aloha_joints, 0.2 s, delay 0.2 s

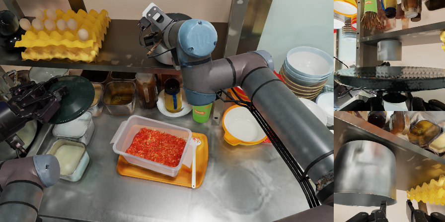R joints 108 -81 87 -155 -84 -3, 644 80 497, 78 36 -50, -42 91 0, 35. L joints 102 -116 130 -188 -139 5, 381 313 537, 79 -61 -6, 61 79 0, 38. Camera -16 7 957, 60 6 -80, 4 -100 -5
[1.774, -2.031, 2.269, -3.281, -2.430, 0.088, 0.44, 1.893, -1.421, 1.519, -2.701, -1.469, -0.048, 0.40]

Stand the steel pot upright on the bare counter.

[1.774, -2.031, 2.269, -3.281, -2.430, 0.088, 0.00, 1.901, -1.345, 1.441, -2.700, -1.476, -0.044, 0.40]
